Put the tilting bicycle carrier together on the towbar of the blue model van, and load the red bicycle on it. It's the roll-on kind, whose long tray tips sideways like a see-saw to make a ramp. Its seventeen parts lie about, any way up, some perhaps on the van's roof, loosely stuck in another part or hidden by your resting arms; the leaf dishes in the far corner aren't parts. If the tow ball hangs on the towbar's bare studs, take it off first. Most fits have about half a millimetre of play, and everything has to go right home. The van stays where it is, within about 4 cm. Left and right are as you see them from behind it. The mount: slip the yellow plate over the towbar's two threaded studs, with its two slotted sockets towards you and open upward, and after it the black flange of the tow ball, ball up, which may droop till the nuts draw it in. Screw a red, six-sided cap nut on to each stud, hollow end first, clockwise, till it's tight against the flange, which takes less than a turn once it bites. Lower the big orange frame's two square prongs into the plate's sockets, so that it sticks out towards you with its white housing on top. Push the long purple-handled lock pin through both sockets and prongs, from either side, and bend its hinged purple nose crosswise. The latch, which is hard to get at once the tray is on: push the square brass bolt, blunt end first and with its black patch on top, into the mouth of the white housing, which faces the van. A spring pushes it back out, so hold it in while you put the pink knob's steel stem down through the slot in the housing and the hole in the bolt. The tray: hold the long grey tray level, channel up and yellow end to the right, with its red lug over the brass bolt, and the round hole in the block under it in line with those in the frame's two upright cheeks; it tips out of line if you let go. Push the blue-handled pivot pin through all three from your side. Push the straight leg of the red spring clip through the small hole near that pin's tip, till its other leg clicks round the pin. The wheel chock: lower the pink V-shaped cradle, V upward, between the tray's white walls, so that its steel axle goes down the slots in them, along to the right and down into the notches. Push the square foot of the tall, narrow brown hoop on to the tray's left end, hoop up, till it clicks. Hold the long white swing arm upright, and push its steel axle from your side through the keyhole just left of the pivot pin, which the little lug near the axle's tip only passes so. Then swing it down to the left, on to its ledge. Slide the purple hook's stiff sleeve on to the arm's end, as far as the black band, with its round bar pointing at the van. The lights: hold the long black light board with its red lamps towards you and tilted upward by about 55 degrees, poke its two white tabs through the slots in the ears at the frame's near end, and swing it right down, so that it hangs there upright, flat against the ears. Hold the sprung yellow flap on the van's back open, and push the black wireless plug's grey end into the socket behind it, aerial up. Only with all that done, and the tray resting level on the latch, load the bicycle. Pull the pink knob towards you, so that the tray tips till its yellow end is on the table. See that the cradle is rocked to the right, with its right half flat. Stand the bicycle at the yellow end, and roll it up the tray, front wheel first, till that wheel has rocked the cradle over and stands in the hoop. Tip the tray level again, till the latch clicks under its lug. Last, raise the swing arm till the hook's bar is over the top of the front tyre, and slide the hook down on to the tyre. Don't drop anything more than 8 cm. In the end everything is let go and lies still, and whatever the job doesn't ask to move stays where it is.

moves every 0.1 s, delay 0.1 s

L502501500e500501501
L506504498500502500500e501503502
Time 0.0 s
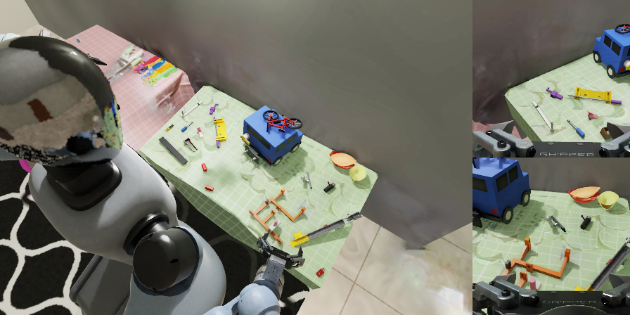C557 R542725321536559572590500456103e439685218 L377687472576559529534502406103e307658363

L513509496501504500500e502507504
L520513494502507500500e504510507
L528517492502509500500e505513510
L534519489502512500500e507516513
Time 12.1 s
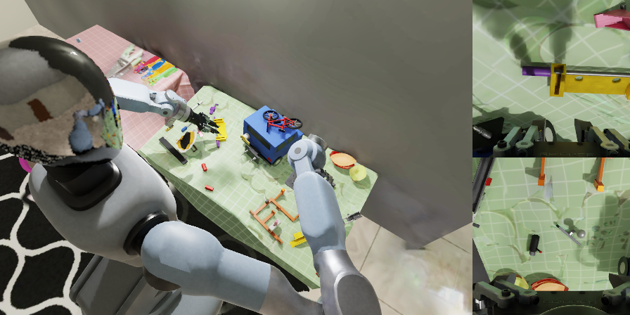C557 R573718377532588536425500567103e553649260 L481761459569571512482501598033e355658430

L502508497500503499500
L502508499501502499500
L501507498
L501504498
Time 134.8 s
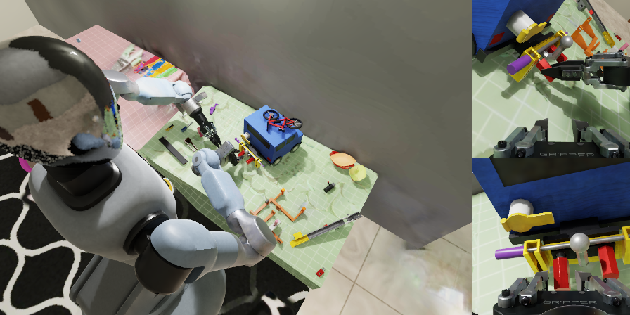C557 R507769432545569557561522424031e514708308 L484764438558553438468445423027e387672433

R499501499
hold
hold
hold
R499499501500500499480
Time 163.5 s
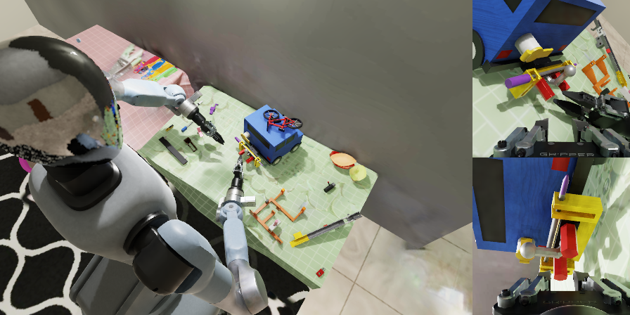C557 R507766424512511599510599488026e508714271 L489756436574547452490436424027e371669432

R504478476500499501500 L512497486495490500500
R511480482 L511499487495490501500
R521482485 L512499487494489500500
R527484486 L511500486495490500500
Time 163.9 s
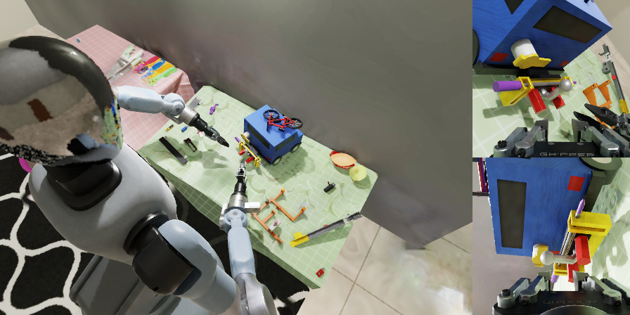C557 R514757415511511599509599488026e514708260 L496755431582544462505430429027e366671430

R526485487 L511502487495490500500
R528485486501501500500 L513502488495489500500
R528486487 L512503487495489501500
R514492493 L514505485494487500500
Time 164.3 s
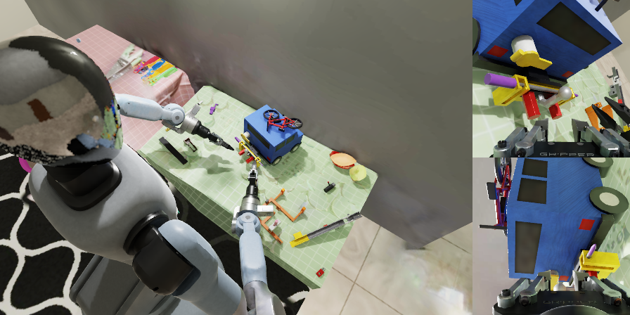C557 R525752410512510599510599488026e518704255 L501757428587542474517425436027e364675427

R503497499 L517507485493485500500
R498500501 L517513482492485501500
L518513484492484500500
L515516489493486500500
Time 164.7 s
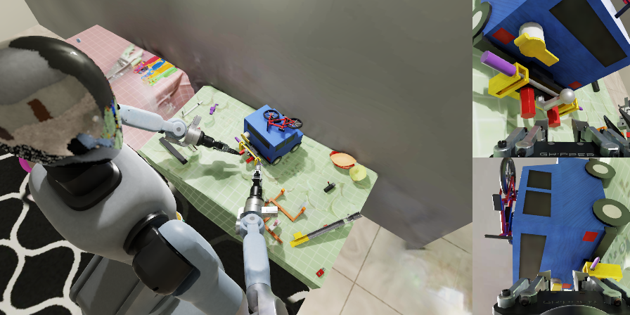C557 R526751410512510599510599489026e519703254 L508761424591541490530420448027e364680424

L513516491494489500500
L507510497497493500500e503515491
L507507499e505511494
L509506502
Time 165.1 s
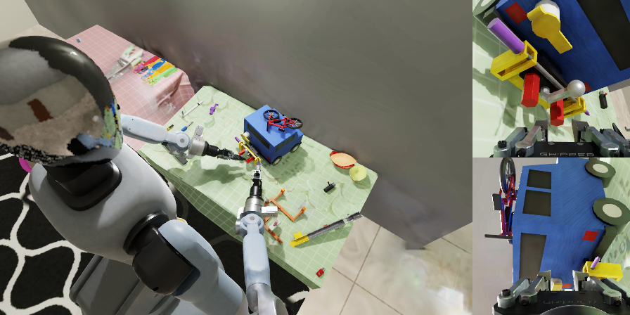C557 R525751410512510599509599489025e519703254 L512765422591540497535417456027e366686421

L511505501
L506503502
L505502502
L505503501
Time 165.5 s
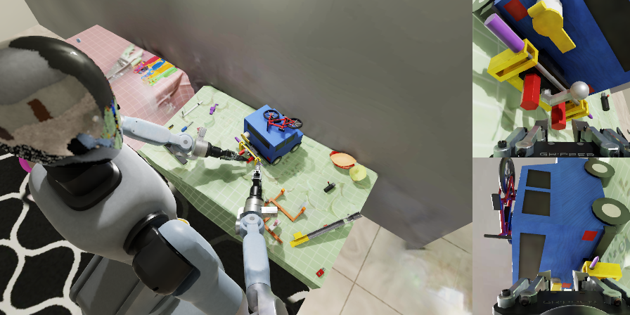C557 R525751410512510599509599489026e519703254 L515767421591540497535417456027e369689420

L506503501
L505503501
L505503501
L506503501
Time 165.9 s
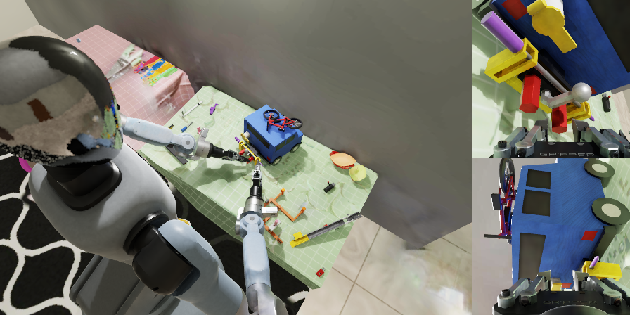C557 R525751410512510599509599489025e519703254 L517768421592540497535417456027e371690420

L504502501
hold
hold
hold
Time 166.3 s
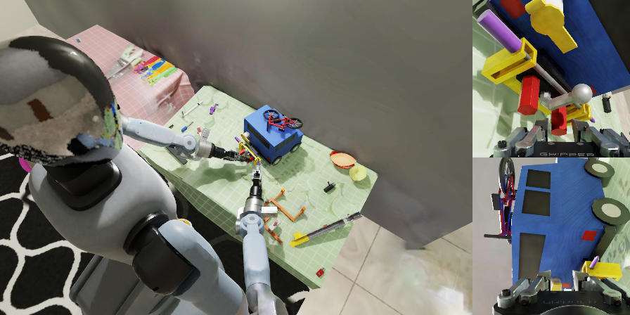C557 R525751410512510599509599489025e519703254 L518768422592540498535417456027e372690420

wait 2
L499500500500500500484
L499500500500500500484
L499500500500500500489
L499500500500501500495
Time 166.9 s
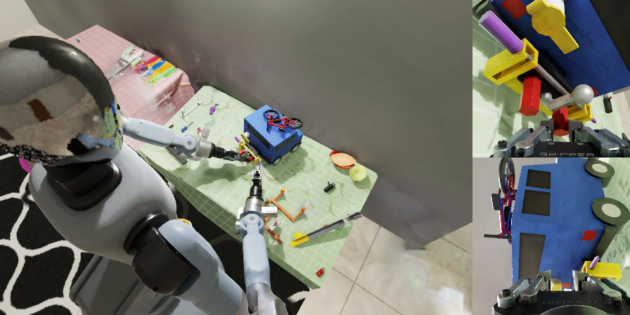C557 R525751410512510599509599489025e519703254 L518768422591540498535418456017e372690420

L499500501503501502495
L499500501506500504495
L499500501509500508505
L500500501512500510500
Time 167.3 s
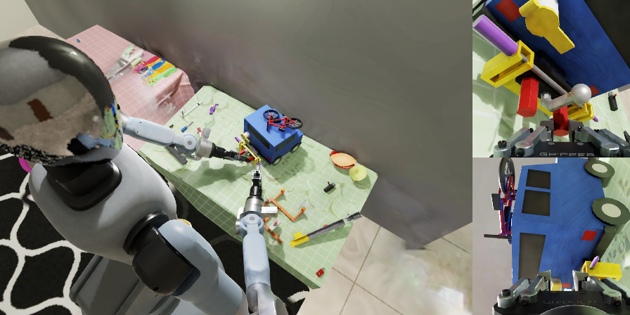C557 R525751410512510599509599489025e519703254 L518769422589546500540424449017e373689421

L500500501514500511500
L500500501514500511500
L499500501514500511500
L499500501515500511500
